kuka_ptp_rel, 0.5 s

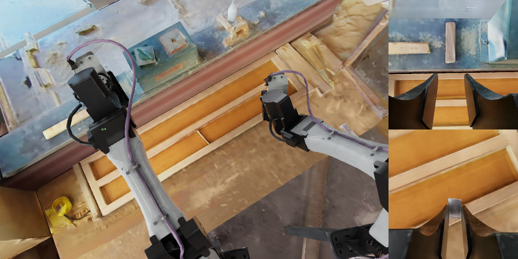R joints 29 114 72 2 28 17, 474 -51 74, 81 -9 -57, -6 -100 7, 17. L joints 22 110 114 -39 2 1, 495 424 282, 77 28 -58, 34 -94 0, 38. Camera 135 205 899, 34 1 -94, -18 -98 -8

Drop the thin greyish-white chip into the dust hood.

R: PTP_REL {A1 -6.32, A2 4.19, A3 1.59, A4 9.21, A5 -0.88, A6 -3.76}
R: GRIP(0.0)
L: GRIP(38.5)
